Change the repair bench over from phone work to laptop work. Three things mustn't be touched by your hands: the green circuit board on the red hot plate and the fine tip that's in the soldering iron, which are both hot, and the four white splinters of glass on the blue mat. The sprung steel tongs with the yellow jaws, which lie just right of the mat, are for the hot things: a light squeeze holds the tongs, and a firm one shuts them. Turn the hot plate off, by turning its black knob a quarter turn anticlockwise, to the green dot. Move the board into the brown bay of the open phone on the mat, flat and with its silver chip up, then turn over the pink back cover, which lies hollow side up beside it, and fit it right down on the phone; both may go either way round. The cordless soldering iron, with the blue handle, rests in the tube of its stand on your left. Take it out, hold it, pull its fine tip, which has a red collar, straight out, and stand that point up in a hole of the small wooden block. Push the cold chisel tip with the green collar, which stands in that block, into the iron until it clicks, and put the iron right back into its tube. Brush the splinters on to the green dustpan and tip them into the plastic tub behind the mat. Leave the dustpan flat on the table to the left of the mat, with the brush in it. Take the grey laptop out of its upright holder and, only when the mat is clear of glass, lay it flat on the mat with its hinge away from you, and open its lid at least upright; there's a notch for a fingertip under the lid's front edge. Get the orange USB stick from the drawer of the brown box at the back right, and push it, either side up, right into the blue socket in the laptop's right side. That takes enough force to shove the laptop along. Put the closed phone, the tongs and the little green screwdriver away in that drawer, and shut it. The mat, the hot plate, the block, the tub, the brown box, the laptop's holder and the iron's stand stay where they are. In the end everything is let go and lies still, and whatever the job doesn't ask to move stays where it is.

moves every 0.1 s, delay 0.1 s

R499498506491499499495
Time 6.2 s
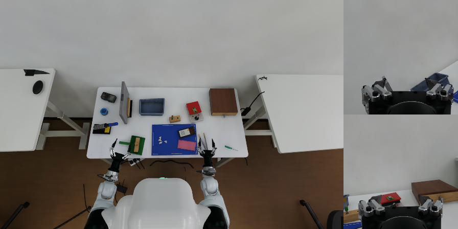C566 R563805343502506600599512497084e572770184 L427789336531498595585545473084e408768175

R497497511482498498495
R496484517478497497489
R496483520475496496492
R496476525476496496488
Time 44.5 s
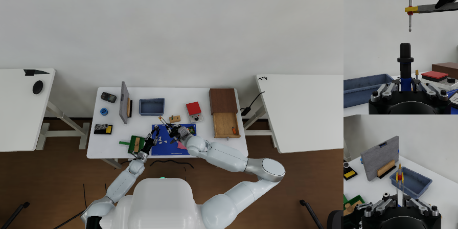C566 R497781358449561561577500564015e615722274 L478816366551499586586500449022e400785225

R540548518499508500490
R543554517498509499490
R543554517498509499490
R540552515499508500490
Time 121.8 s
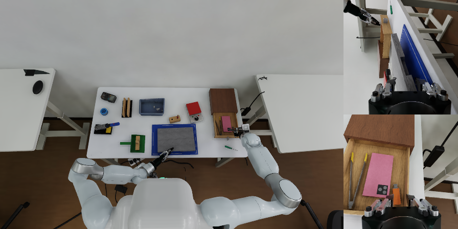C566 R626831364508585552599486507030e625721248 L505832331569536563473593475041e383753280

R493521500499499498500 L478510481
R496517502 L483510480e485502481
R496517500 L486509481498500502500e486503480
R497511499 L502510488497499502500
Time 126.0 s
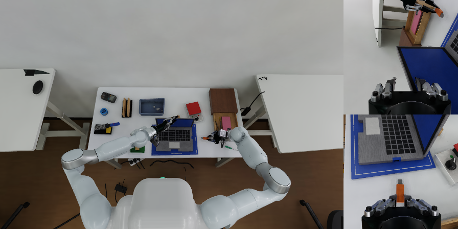C566 R567837351452586515515491598018e620726262 L513790376573539556469592475042e380740288

R477505508502490501490e489516514 L498501525
R490499508501497502490 L498499511
R500496507 L500498503
R501495508 L501497501
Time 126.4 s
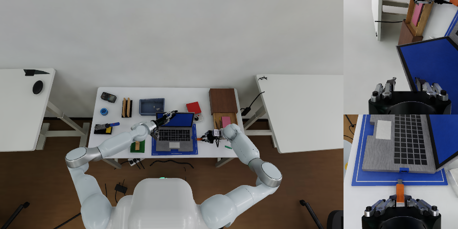C566 R559841351449586509502491600018e616731268 L512791385572539557469592475042e384742290

R500494507 L501497501
R500494507 L502497501
R501496506 L501498500
R501497504
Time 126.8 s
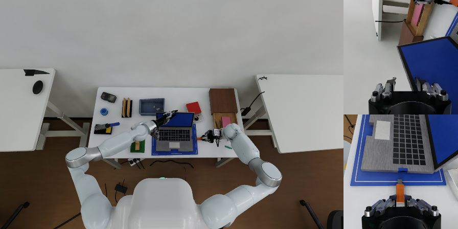C566 R559840352449586509502491600018e616731268 L513790385572539557470592476042e384742290

R501498503
hold
hold
hold
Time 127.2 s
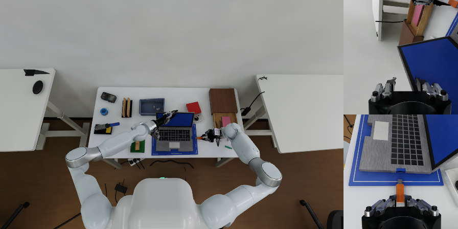C566 R559840353449585510502490599018e616731268 L513790385572539557470592476042e383742290

hold
L490500488
L479500476
L469511470497500504500
L468519468494501507500
L466532470490501512485
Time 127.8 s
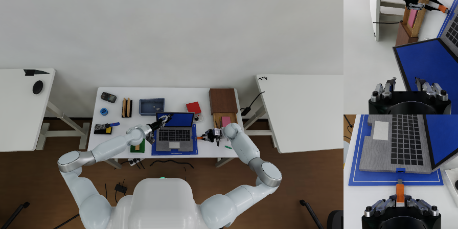C566 R559840353449585510502490599018e616731268 L504792377571542557467591474042e376739284

L464542473486501517485
L463546475485501519479e490491493
L461545476486501519487e493494495
R496501500 L460546476486501519483
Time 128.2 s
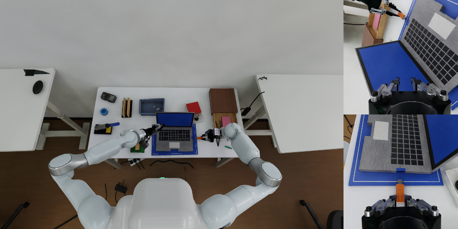C566 R559840353449585510502490599018e615731268 L489810365558568545446573458021e370735281

R491502501 L461546476485501519489
R488503502500499499490 L469540482488500515486
R487503501 L478535487491500511492
R492501501 L492535492495500506500
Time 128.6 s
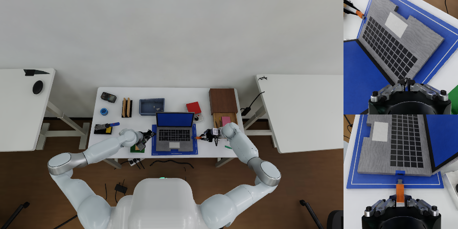C566 R556840354450586510502490599018e615732269 L475828357540587530431550447001e370733281

R497501500 L501536497498500502500e512520502
L504530497e510519500
L504521498
L503508501
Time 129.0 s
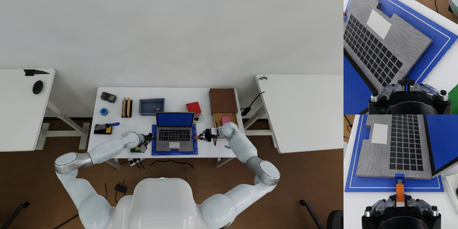C566 R555840355450586510501489599018e614732270 L475839355537589527430546446000e374738283

L501504500
hold
hold
hold
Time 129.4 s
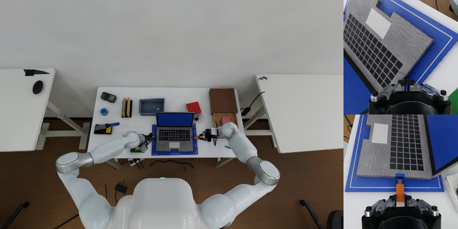C566 R555840354450586510501490599018e614732270 L475841355537589527430546446000e375739283

hold
R498500500
R496500500
R494500499
R493499499
R494500499
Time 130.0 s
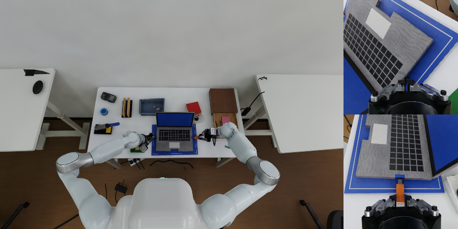C566 R554841354450586510502490599018e614732270 L476841355537589527430546446000e375739283

R494500500
R496500499
R497500499
hold
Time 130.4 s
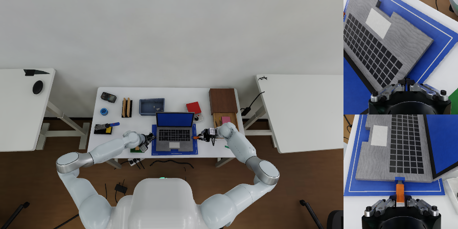C566 R552840354450586510501490599018e614732270 L476841355537589527430546446000e375739283

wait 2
R496500499
R493500500
R494500500
R492499500
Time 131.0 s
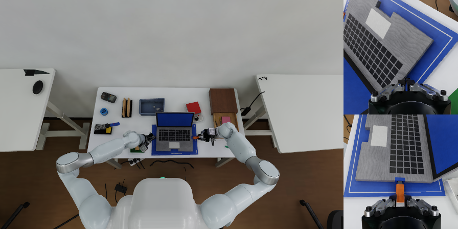C566 R552841354450586510502490599018e614732270 L475841355537589527430546446000e375739283

R490499500
R491499500
R490499500
R490499500
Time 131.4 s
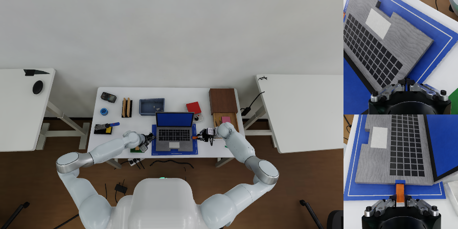C566 R550841354450586510502490599018e614733271 L475841355537589527430546445000e375739283

R491499499
R492499499
R492498499
R493498499
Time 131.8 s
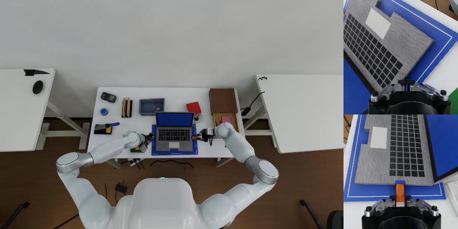C566 R550841354451587510502490599018e613733271 L475841356537589527430546445000e375739283

R493498499
R493498499
R493498499
R494499500
R494499500
R494499499
R494499499
R494498500
R494498500
R494499500
R494499500
R494499499
R495499500
R497499500
R497499500500499502515
R497499500500499501515
R497499500500500501513
R503501500 L498501501
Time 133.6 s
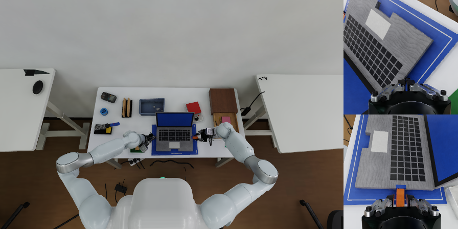C566 R547840354449585509501490599029e613733271 L476841355537589527430546446000e375739283

R505501501 L498501501
R505501500 L498501501
R505501500
R507488500
R509474500
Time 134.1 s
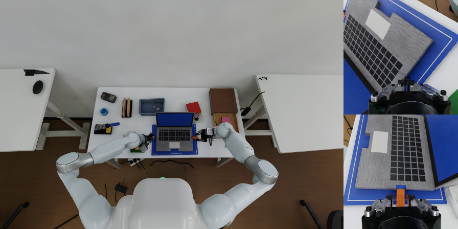C566 R548840354449586509501490599031e614733271 L476841355537589527430546446000e374739283

R519474499500502500500 L493489496
R530482496499505500500 L488478492
R548491488497508500500 L486472493501500501514
R559493485497510500500 L488471494501500500509
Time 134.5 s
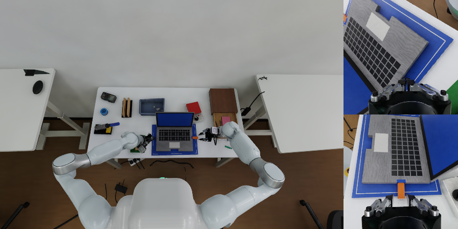C566 R556832352449585510505492600031e617728266 L473837352537589527430545445001e371737281

R570496482497512499500 L490475494500500500520
R572496480496513499500 L490479495501500500514
R572495479495513500500 L492480496501500500524
R571495480496512500500e508491475 L490481495500500500517
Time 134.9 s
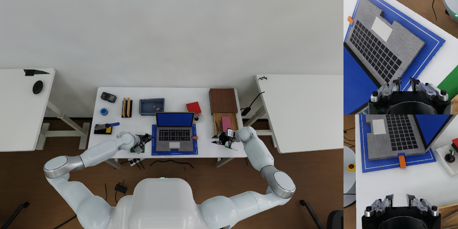C566 R581830346450586513521497598031e623722256 L469828349537589527430546445022e366732277

R566502481497510499500e505496480 L491481497501500500524
R559509480497508499500 L491482496501500500516
R544516481498505500500 L495488498500500500510
R534519486 L497494501e498502496
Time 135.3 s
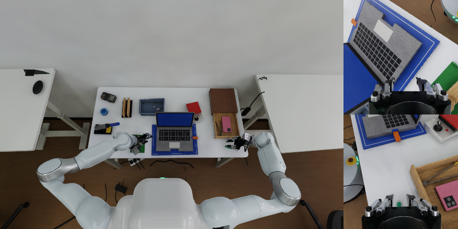C566 R605831339452586516532500595031e624721250 L466822347537589527430546445048e363729273

R518515490 L499498501e499504497
R505507495
R497501500 L498500501
R498500500 L498499501
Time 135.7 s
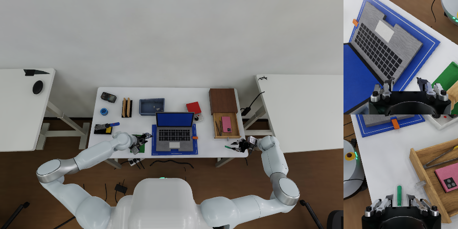C566 R612835336453587516534501594031e624722250 L466821347537589527430546445049e363729273

R498501500 L498499501
R498501500 L498499501
hold
hold
hold
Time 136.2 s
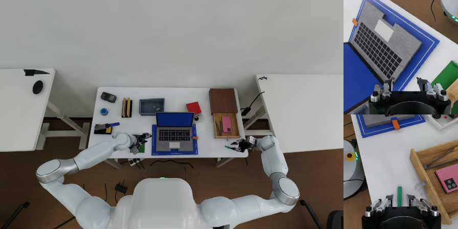C566 R611835336452586516534501594031e624722250 L466821347537589527430546445049e362729272

hold
R500507500
R499512500500501500500
R499514499
R499512499500501500500
R500510500
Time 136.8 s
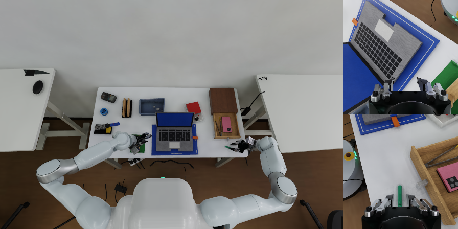C566 R611839336452586517534501594031e624724251 L466821347537589527430546445049e362729272

R499507499
R500506500
R500507500
R500508500
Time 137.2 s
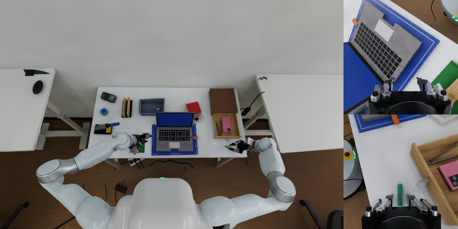C566 R611842336452586517535501594031e623725252 L466821347537589527430546445049e362729272

R500506500
R501503500500501500469
R501502500500501500468
R500502499499501500479
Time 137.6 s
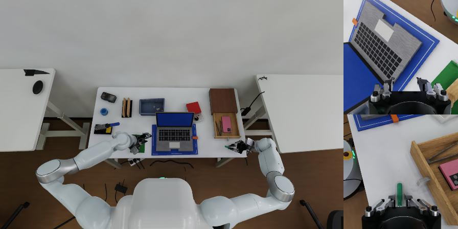C566 R611843336452586518535500594014e623726252 L466821347537589527430546445049e362729272

R500501500500500500494
R500500500500500500494
R500500500500500500494
R500500500
hold
R500500500
hold
R501486503500504500494
R502471507500508500494
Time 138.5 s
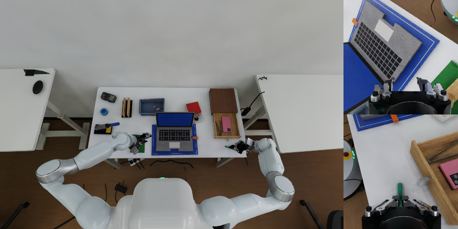C566 R611843336452586518537501593006e623725251 L466821347537589527430546445049e362729272

R506456513501512500494
R509450517501515499494
R509463522502517499494
R509477527502518500494
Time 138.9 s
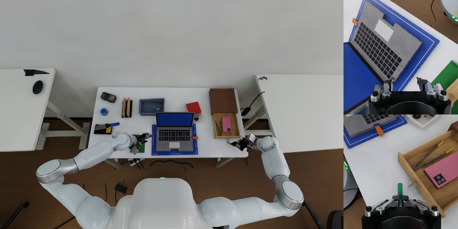C566 R612830341457587525554502584006e626718246 L466821347537589527430546445049e362729272

R509491531501522500494
R509496539501526500494
R507499540501526500494
R505500540501526501494
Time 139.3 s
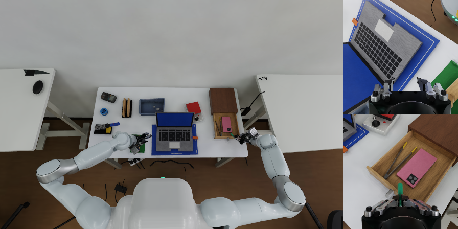C566 R618826354470587539580501560006e626718245 L466821347537589527430546445049e362729272

R504500540501526501494
R504500540501526501494
R503500540501525501494
R503500540501525501494
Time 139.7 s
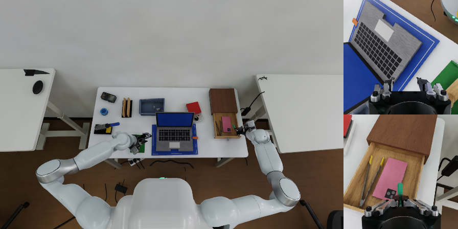C566 R622827368488587548597500524006e624723251 L466821347537589527430546445049e362729272

R500508531501518501494
R496515523501511501494
R498527510500506500494
R497533504
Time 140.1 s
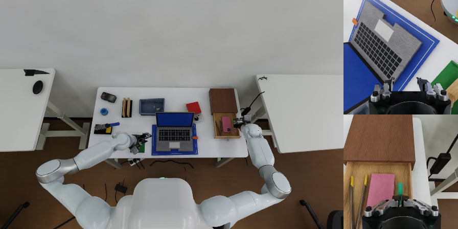C566 R624831379500586551600500501006e620730258 L466821347537589527430546445049e362729272

R498528500
R499520499
R499507502
R500502501
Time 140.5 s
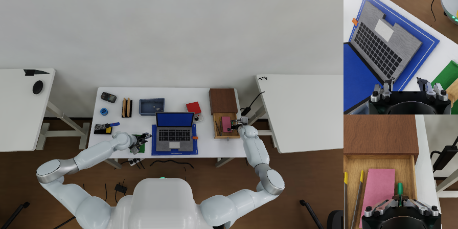C566 R623841379500586550600500500006e617735260 L466821347537589527430546445049e362729272

R500499501500500501514
R500499501500500501511
R500499501501500500508
hold
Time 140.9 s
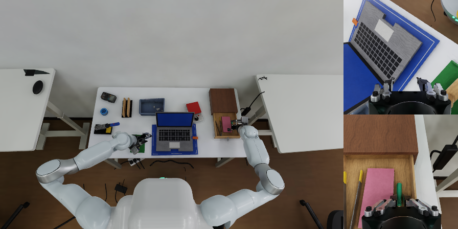C566 R623841379500586550600501500015e617735261 L466821347537589527430546445049e362729272

hold
hold
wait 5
R500484498
R499469496
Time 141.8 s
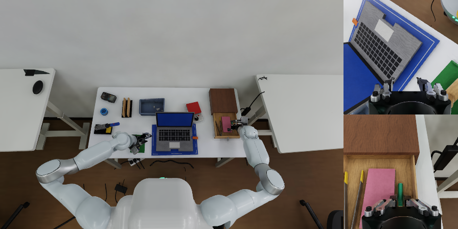C566 R623840379499586550600501500016e618734260 L466821347537589527430546445049e362729272

R499463492502500500500
R500466487504500500500
R497481469507500499500
R496492456510500499500
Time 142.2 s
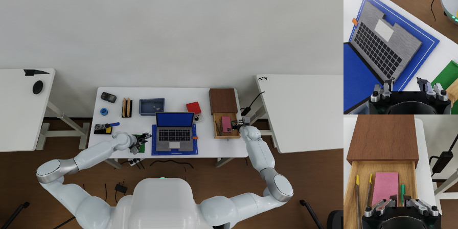C566 R621829376499585552600502500016e622728254 L466821347537589527430546445049e362729272

R494502437510499499500
R495504430510500498500
R497512439506500499500
R497518454504499499500
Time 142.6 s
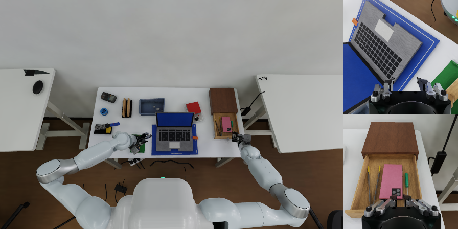C566 R617826356499572569600501500016e627714237 L466821347537589527430546445049e362729272

R499526480
R499536493
R498523511
R496510519
